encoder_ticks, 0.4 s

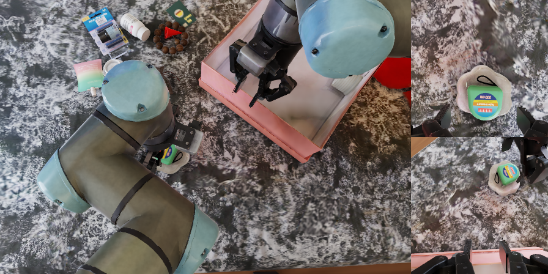R joints 85 -77 93 -93 -80 38, 521 -115 191, -21 20 -96, 69 73 0, 37. L joints 51 -85 120 -126 -90 -106, 439 66 91, 0 1 -100, -93 38 0, 83. Camera 299 -12 702, 25 -3 -97, -4 -100 2
3016,1172,3108,988,1137,2479,37,2627,1086,3419,610,1026,839,83

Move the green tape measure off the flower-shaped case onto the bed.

3016,1171,3108,988,1137,2479,38,2624,1120,3445,550,1026,836,82
